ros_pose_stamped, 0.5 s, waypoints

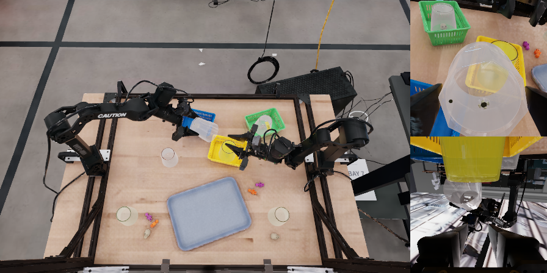R 69 -81 168, 32 95 3, -95 32 0, 30. L 138 45 157, -13 -85 -51, -99 6 16, 68. Camera -302 16 1030, 41 0 -91, 0 -100 1
right_pose: {position: {x: 0.0688, y: -0.0810, z: 0.1675}, orientation: {x: -0.405, y: 0.565, z: 0.419, w: 0.584}}
right_gripper: {position: 0.0304}
left_pose: {position: {x: 0.1383, y: 0.0445, z: 0.1575}, orientation: {x: 0.623, y: -0.604, z: 0.286, w: 0.406}}
left_gripper: {position: 0.0682}

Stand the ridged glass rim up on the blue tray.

right_pose: {position: {x: 0.0689, y: -0.0810, z: 0.1674}, orientation: {x: -0.405, y: 0.565, z: 0.419, w: 0.584}}
right_gripper: {position: 0.0291}
left_pose: {position: {x: 0.1168, y: 0.0392, z: 0.1625}, orientation: {x: 0.535, y: -0.602, z: 0.336, w: 0.489}}
left_gripper: {position: 0.0278}
